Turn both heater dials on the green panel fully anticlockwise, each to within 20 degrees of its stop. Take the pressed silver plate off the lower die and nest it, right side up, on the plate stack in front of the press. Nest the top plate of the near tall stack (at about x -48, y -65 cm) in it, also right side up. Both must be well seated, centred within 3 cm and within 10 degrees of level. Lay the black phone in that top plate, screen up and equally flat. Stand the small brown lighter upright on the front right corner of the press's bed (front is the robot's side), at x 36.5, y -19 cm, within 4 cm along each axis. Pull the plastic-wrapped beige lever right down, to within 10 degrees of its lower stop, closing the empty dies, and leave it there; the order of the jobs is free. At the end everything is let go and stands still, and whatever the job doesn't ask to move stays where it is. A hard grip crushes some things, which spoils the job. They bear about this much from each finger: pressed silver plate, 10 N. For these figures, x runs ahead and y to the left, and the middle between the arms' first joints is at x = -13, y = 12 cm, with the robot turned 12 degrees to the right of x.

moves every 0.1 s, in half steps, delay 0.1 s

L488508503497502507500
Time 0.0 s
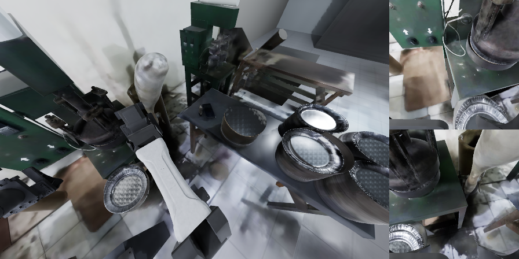C555 R440614314452565559578501562074 L363615257454565561579499561073

L477514505492504514500
L457532506485510526500
L443554503475512532500
L436578500466512536500
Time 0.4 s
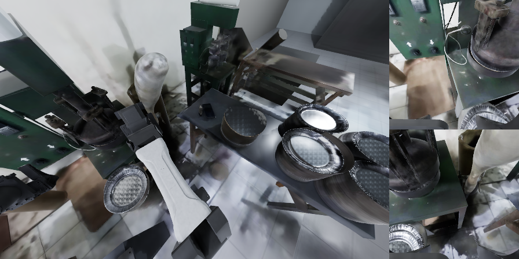C555 R440614314452565559578501562074 L358612261448555565581509558073

L431594496459512536500
L427596494458510538500
L426592492458510538500
L429590488456510539500
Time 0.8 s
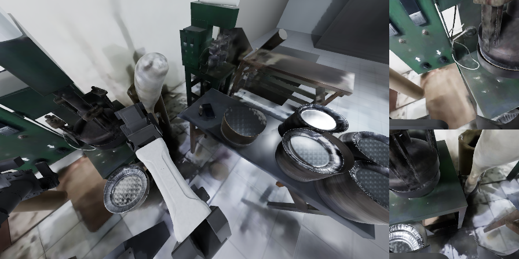C555 R440614314452565559578501562074 L346619264439549563579533551073

L429592488456510539500
L430592487455512538500
L432594486455512538500
L435594487456512535500
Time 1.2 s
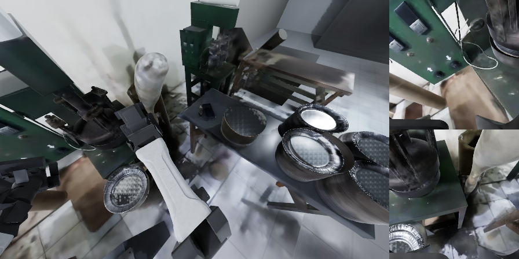C555 R440614314452565559578501562074 L334625267431540561570558541073

L439594489456510535500
L441594490456510535500
L443596489458510534500
L442598487456510532495
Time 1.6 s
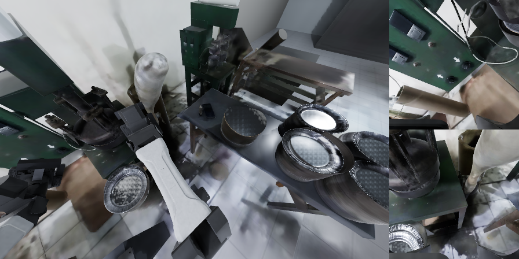C555 R440614314452565559578501562074 L323631269426529561556577531073

L442598487456510532495
L444598493456512532500
L446600496456514532500
L445600499456516532500
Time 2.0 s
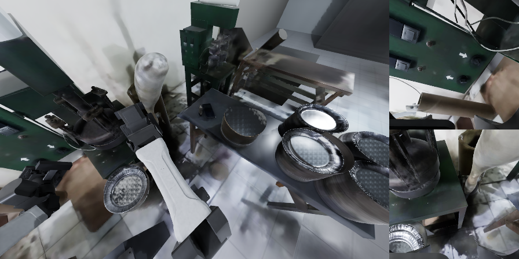C555 R440614314452565559578501562074 L312639269422519560537591518068

L444594505458518534500
L440582510460518537500
L437570516464520540500
L438568518464520540500
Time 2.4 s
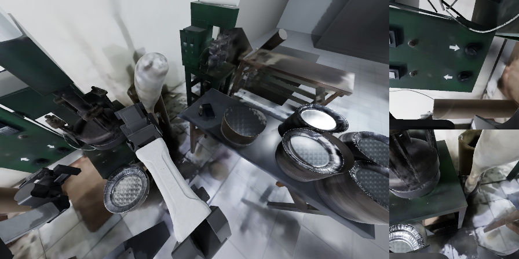C555 R440614314452565559578501562074 L301648270422511562516599502068

L441572518462518538500
L441574523462518538500
L441572526462518538500
L444564528464518537500
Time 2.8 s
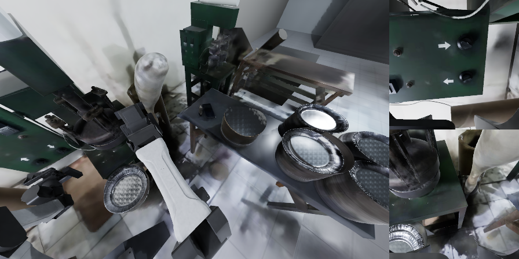C555 R440614314452565559578501562074 L289655274425503566494599488068

L453556527467514530500
L465550527471512525500
L481544519479510516500
L487548517480508510496
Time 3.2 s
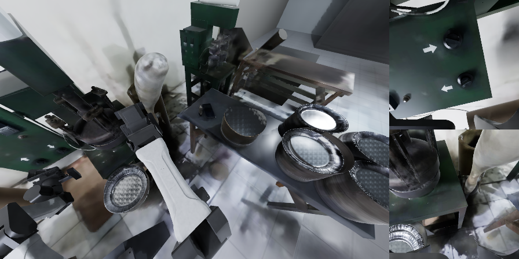C555 R440614314452565559578501562074 L281656278428498570476595478068

L487554513482504505500
L486554511482504502500
L486556509484502501500
L488554507486502500500
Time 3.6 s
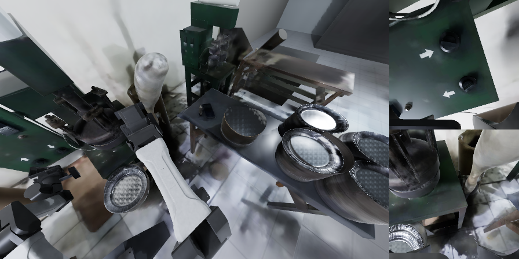C555 R440614314452565559578501562074 L279656281429497571470592474062

L490556506486502500500
L490558506486502500500
L492558505485502498500
L494558502488502496500
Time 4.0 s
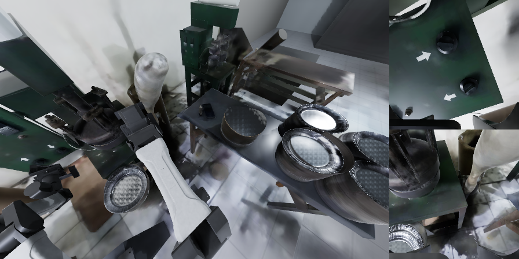C555 R440614314452565559578501562074 L277656283430497571467590471062

L499556498490502495500
L500556496491502494500
L501558494492502491500
L501558494492500491500
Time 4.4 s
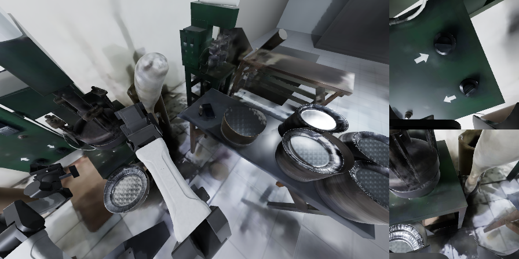C555 R440614314452565559578501562074 L276656283430497571466589470062

L501558494492500491500
L501552494493500493500
L501532494
L501510497
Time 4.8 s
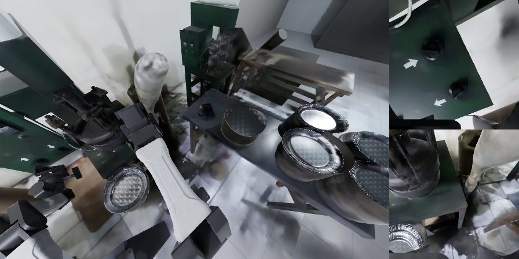C555 R440614314452565559578501562074 L276664283430502571469589467062

hold
L501496502
L501496502
L501496502
L501496502
L501496502
L501496502
hold
L501496502
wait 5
L484502515
L471504525
L466502529
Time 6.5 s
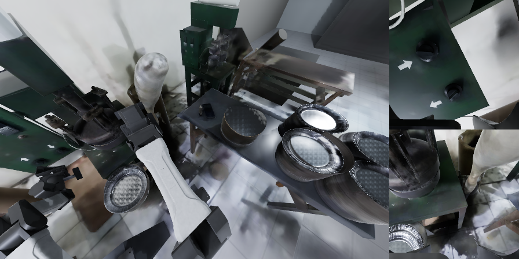C555 R440614314452565559578501562074 L274663284430502571469589467062

L471514525501500502495
L478528521499500498495
L482534521
L486528519
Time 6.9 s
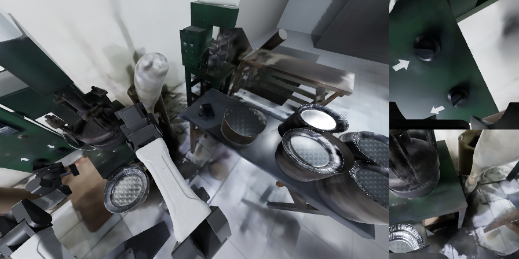C555 R440614314452565559578501562074 L269663288430501571469589467057

L489522516
L491518515
L492520517
L492522517
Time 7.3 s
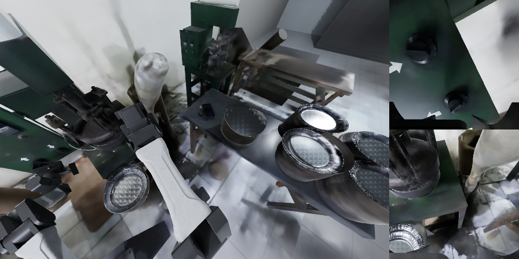C555 R440614314452565559578501562074 L266663290430501571468589468057

L495524515
L500524512499500498495
L503524508499500498495
L504524507499500498490
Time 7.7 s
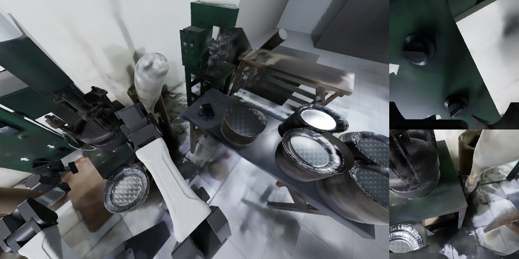C555 R440614314452565559578501562074 L265663291430501571468589468049

L504524507499500498490
L503522505499500498495
L502512503499498498490
L500500500500498500490
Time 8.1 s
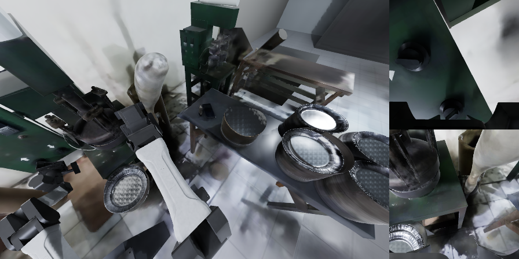C555 R440614314452565559578501562074 L266667292430503572469589467034

L497492499501498502490
L497494495501498502490
L496496493500498500490
L496498493500498500493
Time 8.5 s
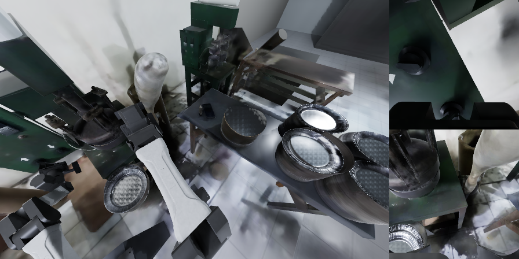C555 R440614314452565559578501562074 L267666293431502572469589467016

L497496495500498500492
L497498495500498500493
L497498492502498499495
L497496492502498499495
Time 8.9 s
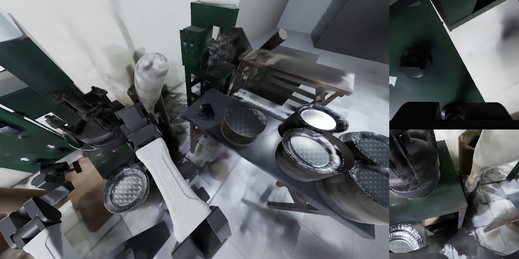C555 R440614314452565559578501562074 L267666293431502572468589467006

L497496492502498499495
L497496492520498480505
L497496492539498461500
L497496492556498443500
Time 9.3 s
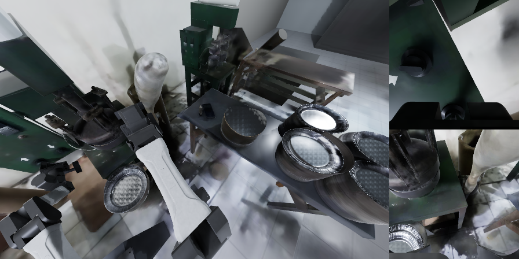C555 R440614314452565559578501562074 L267666294431501573472592473005

L497498492563498432500
L496498490568498424500
L496500490570498423500
L496500490570498420500
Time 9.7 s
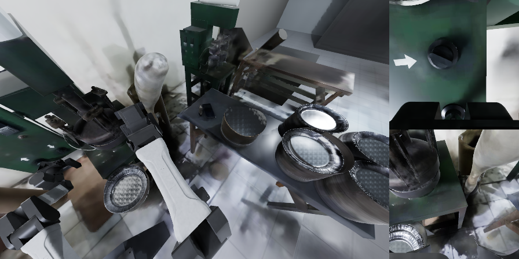C555 R440614314452565559578501562074 L268665294431499572500600502005

L498502489572498419500
L498504489572500419500
L498506489572500419500
L498508489570502420500
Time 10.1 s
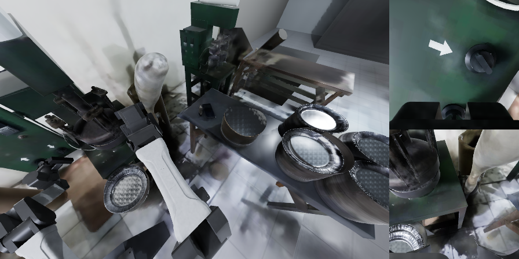C555 R440614314452565559578501562074 L267664294430499571533588534005

L500510488570502420500
L501510490570502420500
L501512490570504420500
L502512492551504439500
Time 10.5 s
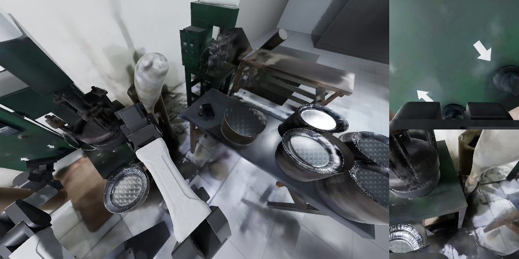C555 R440614314452565559578501562074 L267663293429499570558557559006

L500500500500500500500
L500500500500500500500
L500502496
L500500493
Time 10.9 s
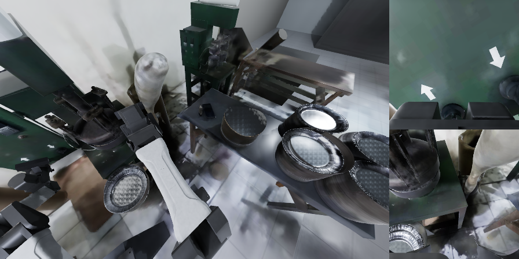C555 R440614314452565559578501562074 L266663293430499571561550561007

L504500495
L504500495
L504502495502500496527
L504502495502500496527
L504502495502500496519
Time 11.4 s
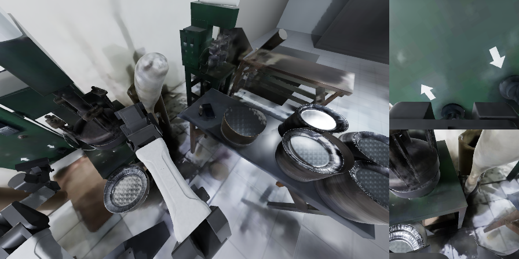C555 R440614314452565559578501562074 L266663293430499571561550562035

L504502495
L502496496
L501488497
L510484486502500503506
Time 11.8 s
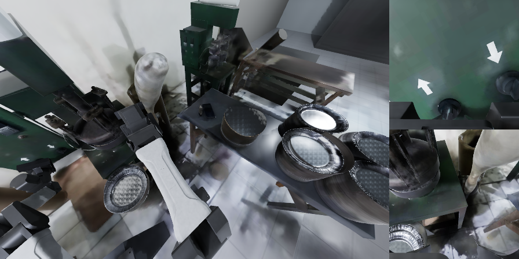C555 R440614314452565559578501562074 L267666293430500571562548562035

L521484477502500503506
L542480476503500501514
L557464481504500500510
L561452511507500500510
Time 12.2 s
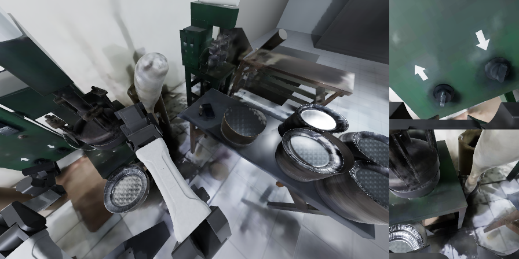C555 R440614314452565559578501562074 L274671287429503571563547561052

L559448541511500498500
L566456567511502495500
L557464561510502496500
L551466558511500495505
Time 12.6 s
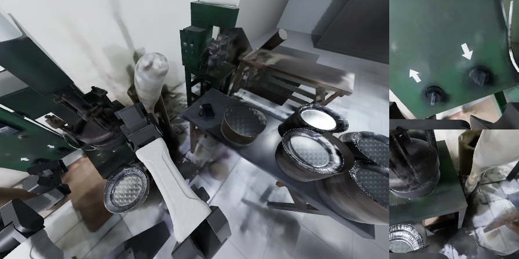C555 R440614314452565559578501562074 L285669294430503572566543562054

L540466553511498495505
L534464550511496495500
L531462545510496496500
L511462543510498496500
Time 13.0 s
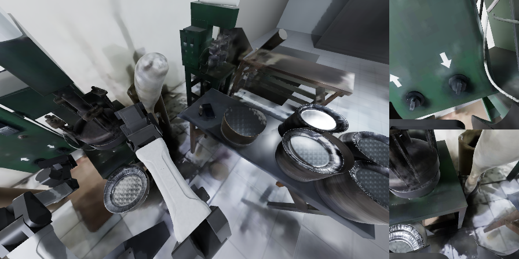C555 R440614314452565559578501562074 L291670301430504571567538564059

L490458537509498499500
L476450534509498504500
L477458531509500504500
L483482525
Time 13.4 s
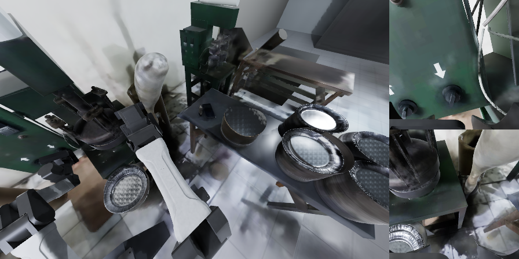C555 R440614314452565559578501562074 L290664306429502571567535566059

L486498523502500499495
L486510523499502498495
L487518520
L490528518
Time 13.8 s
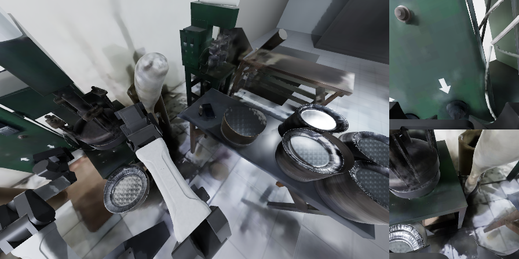C555 R440614314452565559578501562074 L288660308429500571566534567053

L497534514498502497490
L499532510498502497495
L501528509498502497490
L499524510497502499490
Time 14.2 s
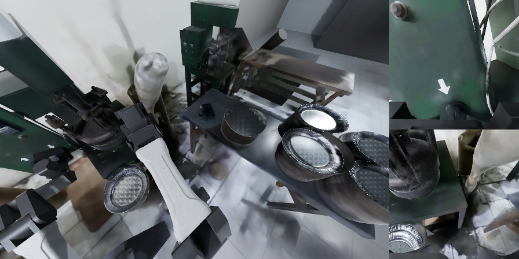C555 R440614314452565559578501562074 L287661309429500571567534567043

L499524510497502499495
L502524506496502498490
L502516503497500499490
L500504504498500501490
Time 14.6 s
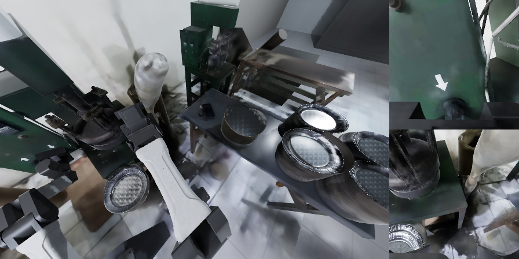C555 R440614314452565559578501562074 L287664309429502571567534566017

L499496503501500502491
L499496503501500502490
L500496500500500500495
L500496500500500500495
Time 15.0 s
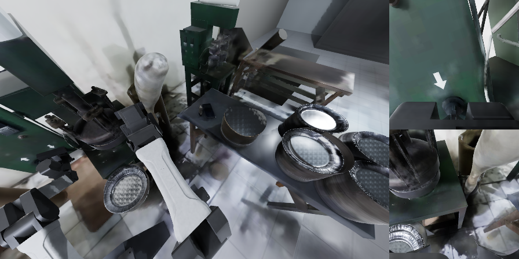C555 R440614314452565559578501562074 L287664309429502571567534566005

L500498500500500500495
L500498500500500500495
L500498500500500500495
L500496500519500481505
L500498500539500461500
L501496502556500446500
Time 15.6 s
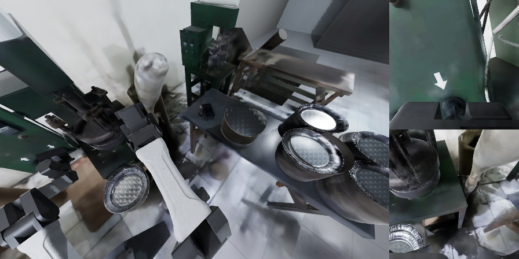C555 R440614314452565559578501562074 L287664309429502570568526569005

L504498502565502435500
L504496502569504430500
L504496502571504429500
L502496503571504429500
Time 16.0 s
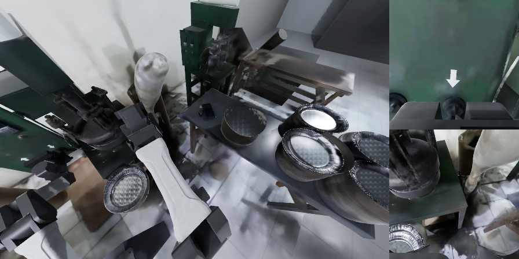C555 R440614314452565559578501562074 L287665309428502570569483571005

L502496503573502428500
L501496502573502428500
L501496502573502428500
L501496502573500428500
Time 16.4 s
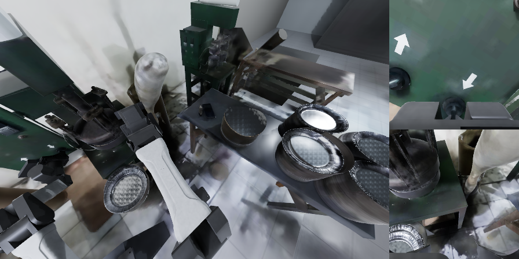C555 R440614314452565559578501562074 L287665310429502570555439557005

L500496500573500428500
L501496502573500428500
L500496500573500428500
L500496500571500429500
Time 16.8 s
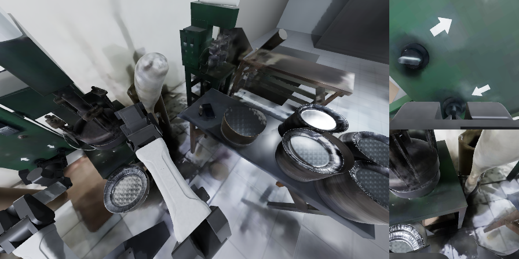C555 R440614314452565559578501562074 L287665310429502571528409531005

L500498500571500429500
L499498498571500429500
L499498498572500426500
L497498499572500426500
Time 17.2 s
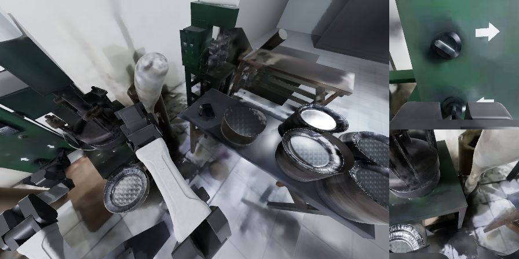C555 R440614314452565559578501562074 L287665310430502571496400498006

L496498498572500426500
L500500500500500500505
L500500500500500500500
L500500500496500505505
